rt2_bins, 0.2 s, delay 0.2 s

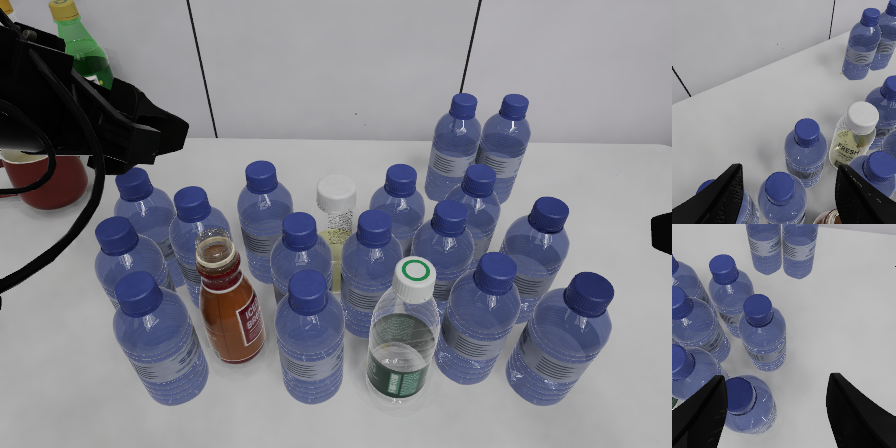R 249 -258 233, 72 15 -68, 18 -98 -2, 54. L 327 130 259, 71 -38 -59, -50 -87 -3, 54. Camera 34 -16 440, 72 0 -70, 1 -100 1

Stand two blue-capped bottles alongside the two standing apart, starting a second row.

0 139 133 124 128 131 131 119 138 108 122 128 130 121 120
